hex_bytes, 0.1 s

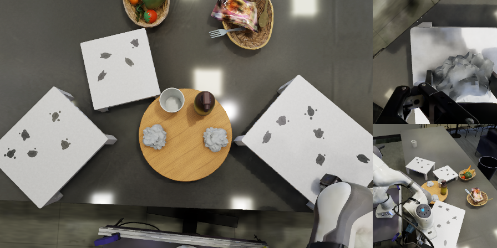R 404 741 -128, 1 100 2, -75 -1 66, 76. Camera 899, -1 100 8, 100 1 0

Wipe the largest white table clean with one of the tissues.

81F7627FB80280480895D
